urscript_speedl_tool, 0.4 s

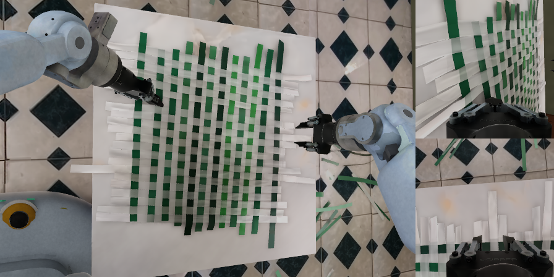R 630 796 27, 8 100 0, -7 0 -100, 35. L 279 841 94, 78 57 -27, 54 -82 -18, 0. Camera 849, 43 90 2, 90 -43 0

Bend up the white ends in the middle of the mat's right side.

speedl(in_tool([0.001, 0.004, 0.002, 0.00, 0.00, 0.00]), a=5) # right
rq_move(169) # right
speedl(in_tool([0.000, 0.000, 0.000, 0.00, 0.00, 0.00]), a=5) # left
rq_move(255) # left
